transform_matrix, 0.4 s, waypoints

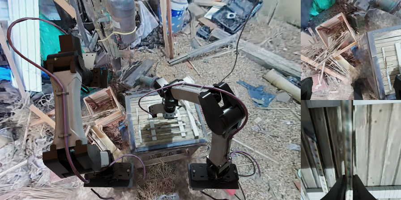R 267 -40 45, 0 1 -100, 99 12 0, 7. L 279 271 315, 46 -1 -89, -1 -100 0, 90. Camera -152 38 869, 53 1 -85, 1 -100 -1
right matrix: -0.122 0.993 0.001 0.267 0.993 0.122 0.013 -0.040 0.013 0.002 -1.000 0.045; gripper: 0.007
left matrix: 0.887 -0.008 0.462 0.279 -0.006 -1.000 -0.005 0.271 0.462 0.002 -0.887 0.315; gripper: 0.090

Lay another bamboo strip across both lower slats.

right matrix: -0.166 0.986 0.000 0.266 0.986 0.166 0.013 -0.037 0.013 0.002 -1.000 0.030; gripper: 0.000
left matrix: 0.887 -0.008 0.462 0.279 -0.006 -1.000 -0.006 0.271 0.462 0.003 -0.887 0.315
